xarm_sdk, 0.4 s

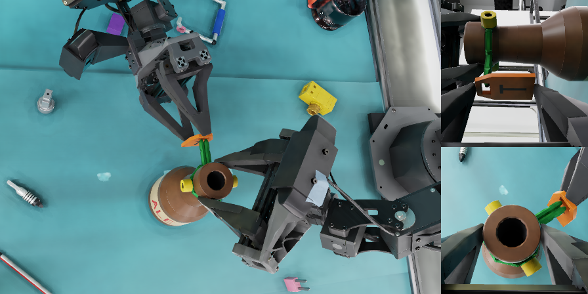R -41 -18 164, 35 61 -70, 86 -50 0, 43. L 27 -8 131, -95 -31 1, -1 1 -100, 47. Camera -114 199 696, 19 -38 -90, -9 -92 37
right.set_servo_cartesian([-41.2, -17.7, 163.6, -179.6, -45.2, 59.4])
right.set_gripper_position(543)
left.set_servo_cartesian([26.7, -8.1, 130.8, -89.7, -0.5, 107.8])
left.set_gripper_position(590)

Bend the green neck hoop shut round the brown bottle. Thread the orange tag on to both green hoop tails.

right.set_servo_cartesian([-41.1, -18.0, 163.7, -179.6, -45.2, 59.4])
right.set_gripper_position(0)
left.set_servo_cartesian([22.5, -8.2, 130.2, -89.6, -0.7, 107.7])
left.set_gripper_position(30)
